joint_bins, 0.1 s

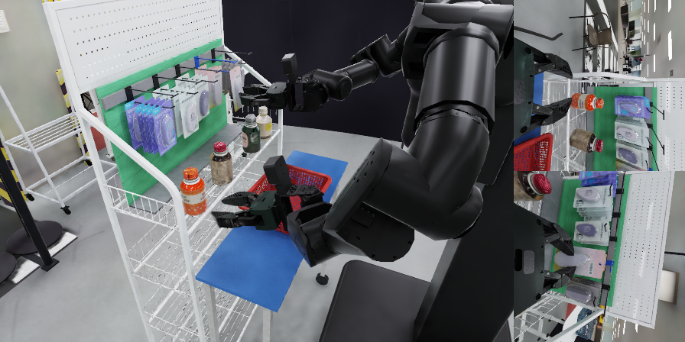R joints -33 -39 69 -112 -46 7 -63, 553 -83 227, 99 4 -11, 6 -99 14, 33. L joints 1 72 -64 -111 50 -33 46, 415 314 87, 96 0 -30, 0 -100 0, 50. Camera 50 872 618, 36 -76 -54, -91 -42 0

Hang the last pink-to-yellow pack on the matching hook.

127 129 128 130 128 128 129 56 128 128 128 128 128 128 128 147
